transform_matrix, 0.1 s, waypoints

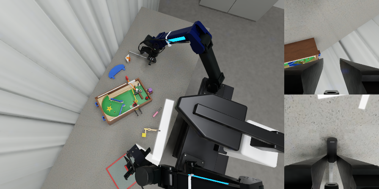R 446 -340 35, 15 0 -99, 1 100 0, 19. L 326 313 218, 77 0 -64, 36 82 44, 30. Camera 303 190 962, 11 -26 -96, -92 -39 0
right matrix: -0.989 0.010 0.148 0.446 0.010 1.000 -0.004 -0.340 -0.148 -0.002 -0.989 0.035; gripper: 0.019
left matrix: -0.525 0.359 0.772 0.326 0.568 0.823 0.003 0.313 -0.634 0.440 -0.636 0.218; gripper: 0.030

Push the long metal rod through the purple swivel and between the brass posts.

right matrix: -0.977 -0.155 0.148 0.401 -0.150 0.988 0.040 -0.337 -0.152 0.017 -0.988 0.059; gripper: 0.000
left matrix: -0.520 0.369 0.770 0.326 0.572 0.820 -0.007 0.314 -0.634 0.437 -0.638 0.218
